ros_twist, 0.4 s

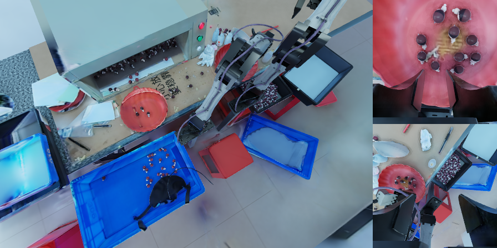R 127 -416 316, 28 -38 -88, -80 -60 0, 87. L 172 -216 41, 41 3 -91, 7 -100 -1, 40. Camera -130 302 798, 22 -13 -97, -50 -86 0

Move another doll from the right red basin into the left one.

right_twist: {linear: {x: 0.000, y: 0.000, z: 0.000}, angular: {x: 0.00, y: 0.00, z: 0.00}}
right_gripper: {position: 0.087}
left_twist: {linear: {x: -0.001, y: 0.000, z: 0.001}, angular: {x: 0.00, y: 0.00, z: 0.00}}
left_gripper: {position: 0.040}
